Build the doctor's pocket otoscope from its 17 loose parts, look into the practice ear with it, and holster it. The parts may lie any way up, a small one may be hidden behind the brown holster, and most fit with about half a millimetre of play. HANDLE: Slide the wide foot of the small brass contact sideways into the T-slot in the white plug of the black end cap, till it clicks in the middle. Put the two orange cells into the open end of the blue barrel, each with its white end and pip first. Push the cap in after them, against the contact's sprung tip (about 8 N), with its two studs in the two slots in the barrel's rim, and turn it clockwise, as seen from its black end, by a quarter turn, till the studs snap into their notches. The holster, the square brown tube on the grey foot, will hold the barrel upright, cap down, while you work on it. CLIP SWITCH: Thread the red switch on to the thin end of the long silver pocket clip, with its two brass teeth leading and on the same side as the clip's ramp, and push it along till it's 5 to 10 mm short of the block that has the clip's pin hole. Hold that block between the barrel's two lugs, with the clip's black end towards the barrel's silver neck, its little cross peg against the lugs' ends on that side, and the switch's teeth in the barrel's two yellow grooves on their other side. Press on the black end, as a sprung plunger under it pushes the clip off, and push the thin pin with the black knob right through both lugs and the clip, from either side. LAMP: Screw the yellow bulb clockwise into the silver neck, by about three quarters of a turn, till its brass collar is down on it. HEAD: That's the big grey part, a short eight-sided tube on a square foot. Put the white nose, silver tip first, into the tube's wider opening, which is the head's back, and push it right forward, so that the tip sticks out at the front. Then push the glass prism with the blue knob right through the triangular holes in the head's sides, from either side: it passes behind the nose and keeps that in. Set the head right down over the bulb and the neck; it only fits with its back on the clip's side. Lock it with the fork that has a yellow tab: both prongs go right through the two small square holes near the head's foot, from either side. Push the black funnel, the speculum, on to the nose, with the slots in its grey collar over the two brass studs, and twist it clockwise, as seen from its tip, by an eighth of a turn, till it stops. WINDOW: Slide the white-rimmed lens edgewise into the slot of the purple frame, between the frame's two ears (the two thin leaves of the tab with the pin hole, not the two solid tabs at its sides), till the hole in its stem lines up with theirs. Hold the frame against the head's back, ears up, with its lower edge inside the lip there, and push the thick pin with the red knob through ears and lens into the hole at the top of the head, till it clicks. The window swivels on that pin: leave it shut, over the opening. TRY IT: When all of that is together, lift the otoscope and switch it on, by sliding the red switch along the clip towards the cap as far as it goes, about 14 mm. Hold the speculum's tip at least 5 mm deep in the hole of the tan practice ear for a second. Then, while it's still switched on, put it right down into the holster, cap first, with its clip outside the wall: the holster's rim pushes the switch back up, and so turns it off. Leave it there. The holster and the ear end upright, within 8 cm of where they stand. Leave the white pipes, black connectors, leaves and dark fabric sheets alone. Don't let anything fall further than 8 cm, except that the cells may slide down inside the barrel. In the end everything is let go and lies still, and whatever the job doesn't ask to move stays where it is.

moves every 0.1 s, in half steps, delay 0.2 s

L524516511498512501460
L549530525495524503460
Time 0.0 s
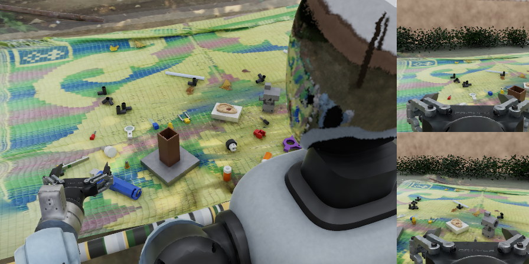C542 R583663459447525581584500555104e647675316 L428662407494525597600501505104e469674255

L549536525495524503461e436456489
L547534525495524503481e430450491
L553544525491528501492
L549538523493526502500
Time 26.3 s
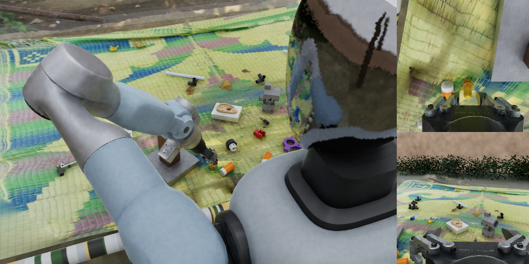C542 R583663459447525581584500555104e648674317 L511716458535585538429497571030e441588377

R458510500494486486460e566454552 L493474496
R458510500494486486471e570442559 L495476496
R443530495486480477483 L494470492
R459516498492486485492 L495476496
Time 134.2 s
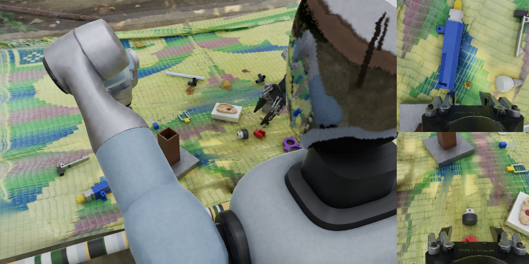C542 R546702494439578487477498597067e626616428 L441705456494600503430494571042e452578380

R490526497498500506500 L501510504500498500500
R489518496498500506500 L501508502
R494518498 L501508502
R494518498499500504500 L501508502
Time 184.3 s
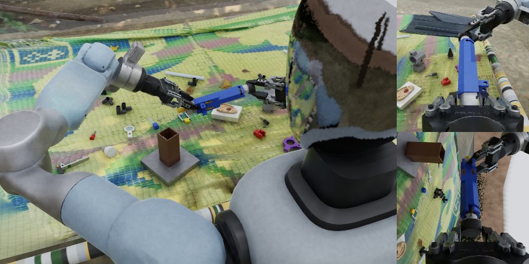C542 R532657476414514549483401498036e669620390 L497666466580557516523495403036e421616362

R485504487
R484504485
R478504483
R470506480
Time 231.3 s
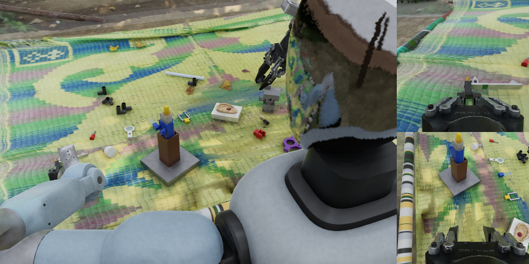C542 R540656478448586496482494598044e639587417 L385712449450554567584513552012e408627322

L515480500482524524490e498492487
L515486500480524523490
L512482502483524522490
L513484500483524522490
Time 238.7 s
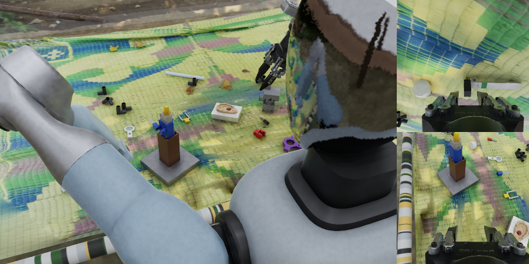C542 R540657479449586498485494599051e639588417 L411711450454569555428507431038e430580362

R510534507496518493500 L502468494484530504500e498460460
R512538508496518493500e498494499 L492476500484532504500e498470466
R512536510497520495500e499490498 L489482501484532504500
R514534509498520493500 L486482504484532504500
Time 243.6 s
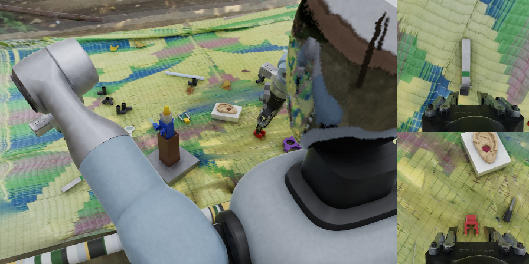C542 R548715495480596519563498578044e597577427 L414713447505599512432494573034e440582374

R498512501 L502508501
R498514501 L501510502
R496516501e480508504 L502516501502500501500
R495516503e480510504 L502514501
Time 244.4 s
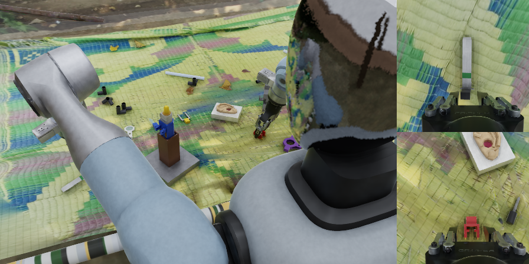C542 R548720495480596519563498578044e593581429 L414718447505599513432494573034e440585375

hold
R500502500500498500460 L501500498500500500466
R500502500500498500460 L501500498500500500466
R502502501500500500468 L500500500500500500478
R502502501500500500475 L500500500500500500485
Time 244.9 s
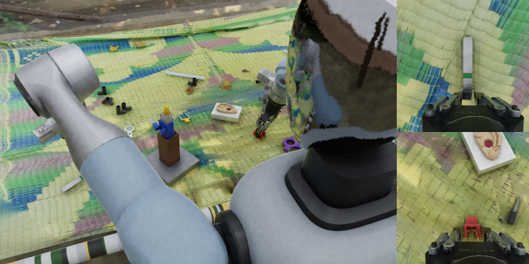C542 R548720495480596519562498578029e593581429 L415718447505599513432494573019e440585375

R502502501500500500475 L500498500500500500485
R502502501500500500475 L500498500500500500485
R502502499
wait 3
R501466490508496500490 L509454492501498496490
R501428482516490501490 L517410484500496492490
R499430477518488501490 L526408483504494489490
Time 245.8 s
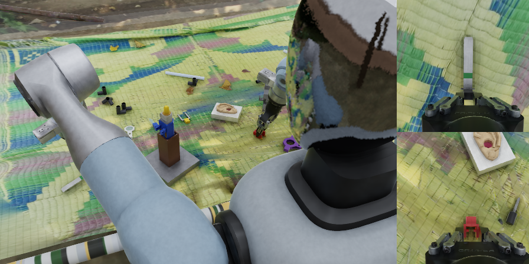C542 R548719495480596520562497578025e594579428 L415717446506599513432494573016e440584374

R499458475519488500490 L537434480503494484490
R502476467519488500490 L544448472501492482490
R499484477510492501490e527482485 L527466485501496490490
R501486477510494501490e529486488 L535470488502496488490
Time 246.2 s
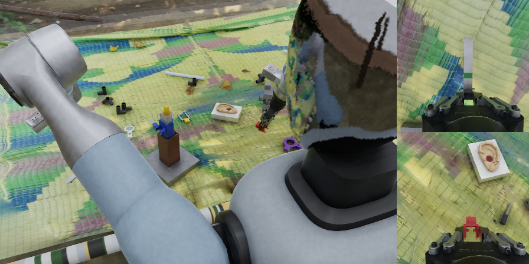C542 R548709492478593530556487581025e598569423 L421702443513598514429499570016e438574367

R499480483518492501490 L553466485501492482490
R496478472518488501490 L559456485503490478490
R500488479510492501490 L538472491502496488490
R502488480511494499490 L540476491502494488490
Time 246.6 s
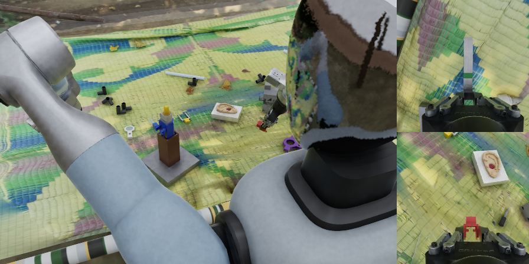C542 R549705488475588541551476583025e604565420 L431693440525595517425507566016e436568360

R501480482519490500490 L555468492501492482490e483490468
R500480473518488501490 L561462492503492478490
R503490478510494501490 L541474496502494486490
R501488482511494499490 L543476496500494487490
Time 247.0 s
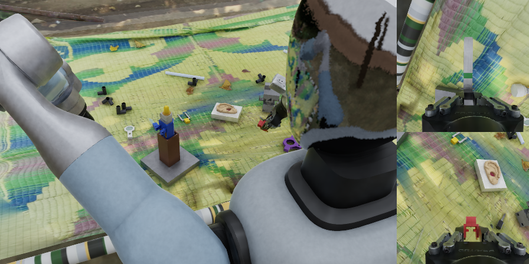C542 R549702485472582549545466583025e606561417 L441687438535592520424516563016e434565354

R499480483519490500490e519494491 L557470497500492481490
R499480475518488501490e521494492 L566464497501490477490
R501490477510494501490 L541478496500494485490
R501488482513494500490 L542478498500494487490
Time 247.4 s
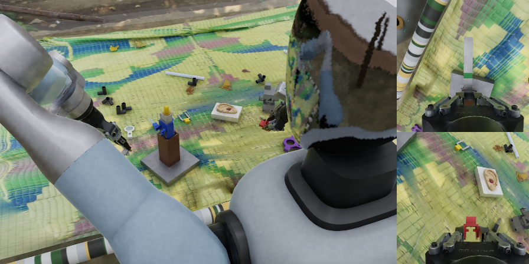C542 R549699482469577556541458581025e608560416 L450682438543587522423523559016e433564350

R500480481518490501490 L556470501500490481490
R502482473518488501490 L566464502499490477490
R501490482511494499490 L540478500498494485490
R501490482511494499490e519506500 L539480502500494487490e486508485
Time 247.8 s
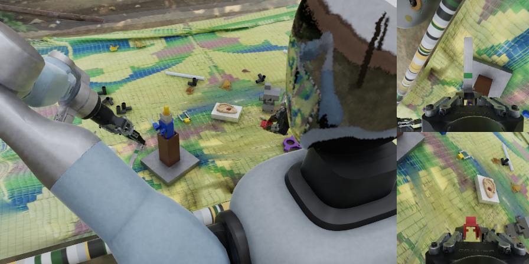C542 R549695477464569563535448578025e610559414 L462675438554580526423535553016e431563346

R500478481518490501490e525508499 L555472504500490481490e482510482
R502480473520490502490 L568466504499490477490
R502482471521488500490 L567468506497490476490
R503486470519488500490 L564470509497490476490
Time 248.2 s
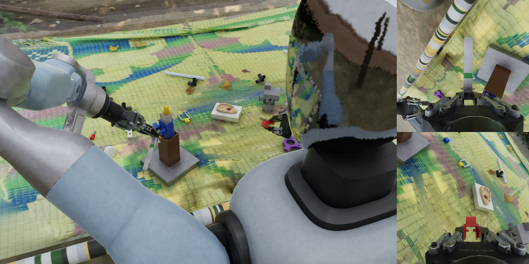C542 R550692474459561568531439573025e612560414 L473669439562573529425545548016e428564343

R504486472517490499490e527518506 L560474508496490478490
R502486471519488500490e536524507 L560478508494490477490
R502480473522488503490 L565476512495488475490
R506488475516490501490 L555482511496490480490
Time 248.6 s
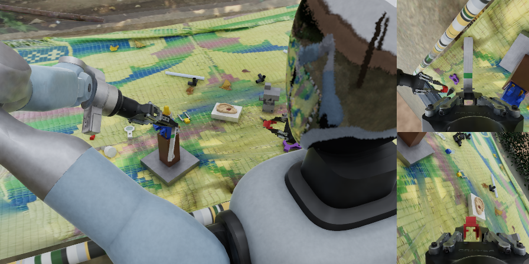C542 R550688470454552572525429566025e614562415 L484662442570563533429557542016e427565342

R506488473517490499490 L557482513494490477490
R504480472523488499490e539534508 L561480521493488475490
R506488475519492500490e551536503 L552488514494490479490
R507486477518492501490 L553490518494490479490
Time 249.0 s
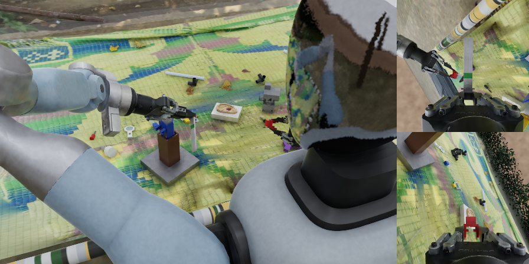C542 R550683464446537575519418554026e617566417 L497656446578550538438571533016e426568344

R500478473523486501490 L559490526491488474490
R505488478516490501490e557536492 L549496519493492481490e492528519
R505488478518490501490e576542486 L548500521493490481490e490534520
R505476476525488501490 L555494533492486472490
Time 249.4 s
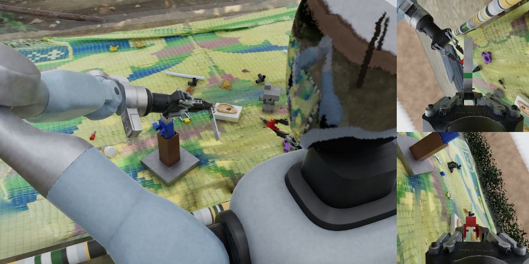C542 R550679459439525575516411543026e624573419 L507653451581539543448582525016e426571348

R505484483517492499490 L546502520491492481490
R505486483517492499490e551532482 L542512526491490483490
R503476476525488501490e568542475 L548508540489486476490
R509486486518494501490 L542514527491492481490
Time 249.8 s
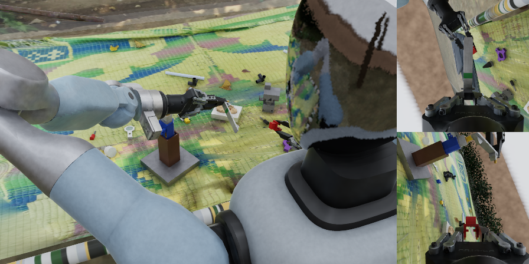C542 R551675454433514573513406531026e633579417 L516651458583529548459590516016e426577353

R504486489519492500490 L536520532493492483490e502546534
R499480483521488500490e542526477 L538522545489488480490e504556541
R503486484519490500490e556530467 L542526540489490480490
R500484500516494501490 L531524535494492486490
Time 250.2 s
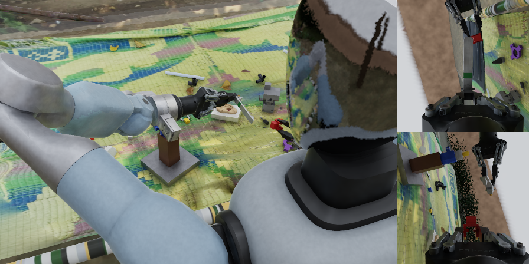C542 R551672451428504569512402518026e641584415 L523653464582521553471595509016e427583360

R492486506513494500490 L522526530495494490490
R492490506510496501490e534520477 L518522524496494493490
R493492504508496500490e546528466 L513516521497496495490
R500492508506500500490 L510514516497498495490
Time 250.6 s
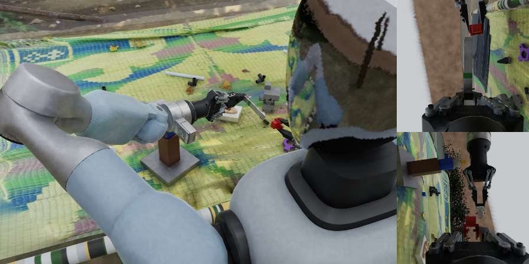C542 R550669449424497565511401508026e648588411 L530658471581515557481598501016e429592368

R496490507506498500490 L508510515497498495490
R494492505506498500490e531520474 L509512511497498495490
R494494505506498500490e540526466 L509510511
R500494508 L507510511499498498490
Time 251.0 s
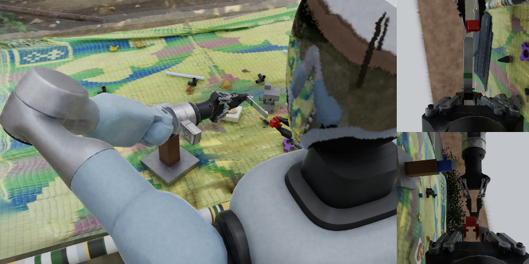C542 R549668449423494563511401504026e653592407 L532660475580513558485599499016e431595371

R496494505504498501490 L505508512497496497490e501520504
R497496503e518514482 L504506507e498516501
Re518512482 L501502504
R503498505 L496500505
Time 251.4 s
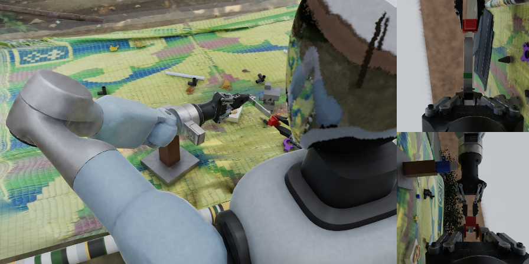C542 R548667449421492561512401501026e658595402 L534662476580512559487599497016e432598373

L497502503
hold
hold
hold
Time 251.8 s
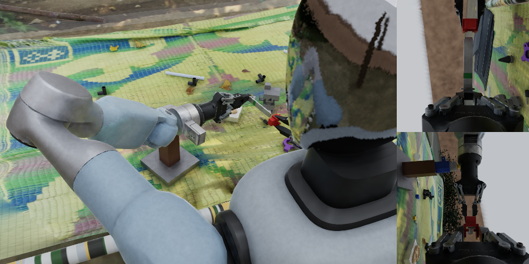C542 R548667450421491561512401501026e660597401 L534662477579512560487599497016e432599373

R498498506504498495490
R495496509505494491490
R498496508504496495490
Re507502492
Re509506492
hold
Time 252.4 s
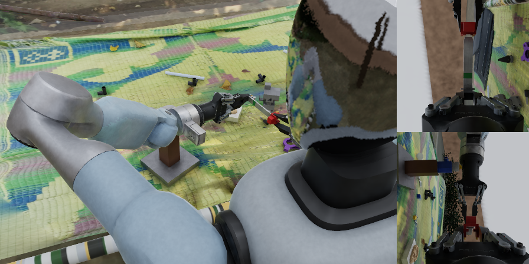C542 R548666451420493559508400499026e660594400 L534662477579512560487599497016e432599373

hold
hold
R500502500501500496490
R499504502504500493490
R497500503
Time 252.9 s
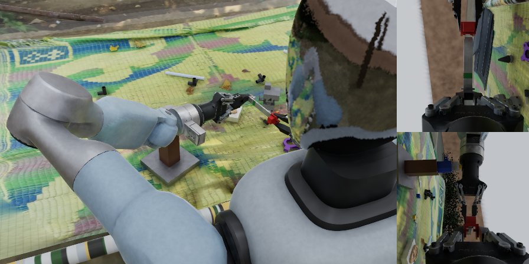C542 R548667451420493559508400499026e661595400 L534662477579512560487599497016e432599373

R497498503e512510489
R497498503e515514484
R499496504
R497498503
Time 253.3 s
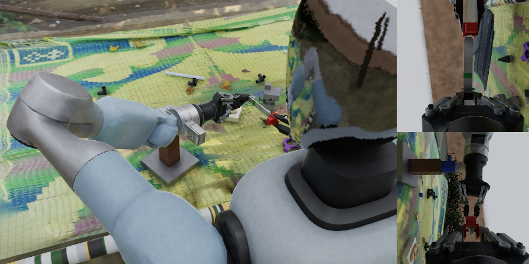C542 R547667451419494559505400497026e661595399 L534662477579512560487599497016e432599373

hold
R499500504e509510490
R499500504e512512489
R498498506
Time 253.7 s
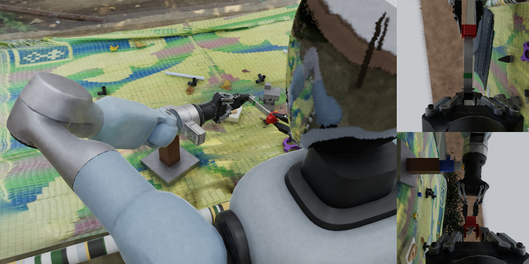C542 R547667452419494559505400497026e662596398 L534662477579512560487599497016e432599373

R496500505
R495500509
R493500510
R495500511e499508502
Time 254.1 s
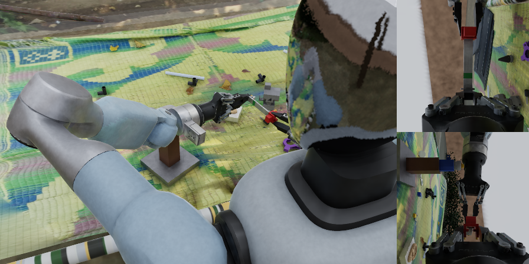C542 R546666453419494559505400497026e663598397 L534662477579512560487599497016e432599373

R494500513e499508502 L503500497
R493500515 L506500494
R493500515 L509500492
R493500515 L514500490
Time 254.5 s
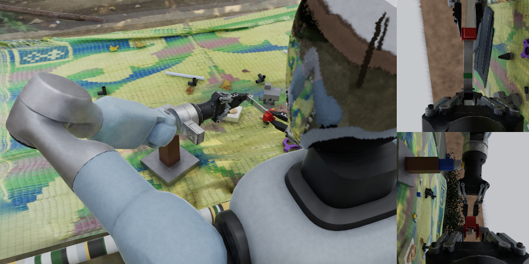C542 R545666454419494559506400497026e663599398 L532662478578512561487599497016e432599372

R493498517 L516500488
R500500500 L519500485501506498490
R500500500 L522500482501506498490
L522500484499506498490
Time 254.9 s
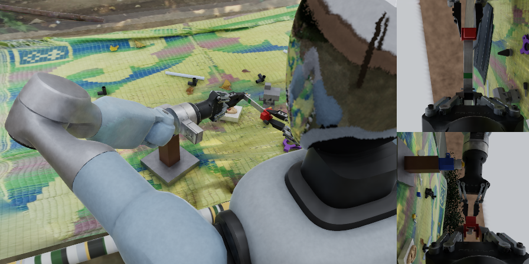C542 R544667456419494559506400497026e661599400 L531662480577512562487599497016e431599372

R499498504 L519498485499506498490
R499498504 L521498486499506498490
L521498486499506498490
R501496504 L521498486498506499490
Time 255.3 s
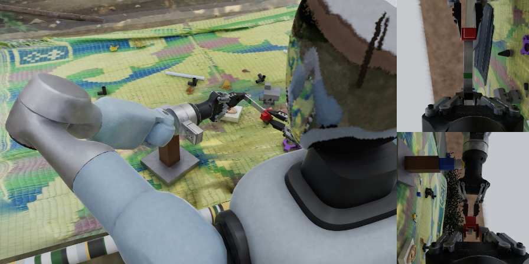C542 R544667456419494559506400497026e661599400 L531662479578512562487599498016e432599372

R503494505504500495490 L521498486
R502492507504500493490 L521498486
R504490507506502494490 L519500485
R502492507 L519500485
R502494507 L519502485
